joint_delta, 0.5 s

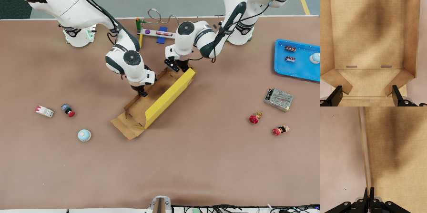R joints 22 29 23 -116 -20 142 -74, 423 -104 46, 0 0 -100, 74 67 0, 4. L joints -29 14 -25 -139 16 151 -23, 291 128 59, 1 0 -100, -68 -73 -1, 85. Camera 875 20 1044, -35 -1 -94, 0 100 -1

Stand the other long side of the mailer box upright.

R494488505495515490503531 L499512503500505507498499
